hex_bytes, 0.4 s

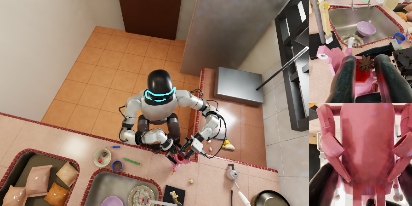R 135 879 93, 68 50 -54, 64 -3 77, 62. L 149 818 96, -67 41 -63, -73 -19 65, 21. Camera 1127, 0 90 43, 100 0 0

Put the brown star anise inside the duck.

800800800800800800B8E7FB7FC810800800800BCA
